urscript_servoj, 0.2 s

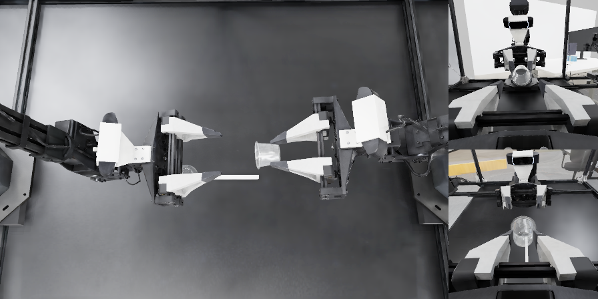R joints -1 -15 65 -2 -37 1, -1 -91 187, -1 98 -22, 100 1 0, 30. L joints -1 22 51 0 -88 1, 0 8 179, 0 -96 27, -100 -1 -1, 57. Camera -173 -12 789, 29 1 -96, 0 -100 -1
servoj([-0.0242, -0.2631, 1.1306, -0.0310, -0.6427, 0.0169]) # right
rq_move(139) # right
servoj([-0.0152, 0.3852, 0.8835, -0.0071, -1.5374, 0.0188]) # left
rq_move(36) # left

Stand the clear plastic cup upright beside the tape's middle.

servoj([-0.0205, -0.0789, 1.1498, -0.0200, -1.0313, 0.0031]) # right
rq_move(148) # right
servoj([-0.0160, 0.5068, 0.7922, -0.0005, -1.7126, 0.0117]) # left
rq_move(34) # left
